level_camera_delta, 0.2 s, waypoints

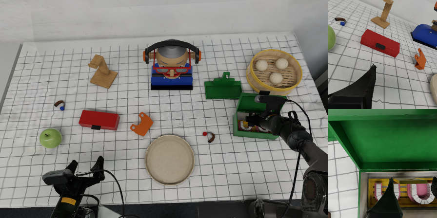R 349 788 338, 7 87 49, 99 -1 -12, 60. L -277 722 157, 8 40 91, 95 -32 5, 100. Camera 857, -3 90 44, 100 3 0

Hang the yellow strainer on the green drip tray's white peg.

R500507505500500500501 L500500500
